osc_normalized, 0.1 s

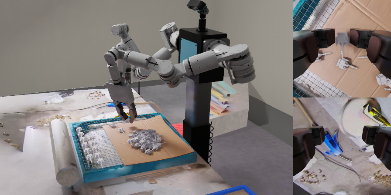R 364 -435 163, 3 0 -100, 65 76 2, 101. L 458 -26 108, -28 -19 -94, -54 84 -1, 35. Camera 983 1742 928, -32 -88 -34, -94 34 0

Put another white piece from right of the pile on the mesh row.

[0.000, 0.000, 0.000, 0.000, 0.000, 0.000, -1.00, 0.003, 0.002, 0.000, 0.000, 0.000, 0.000, 0.33]
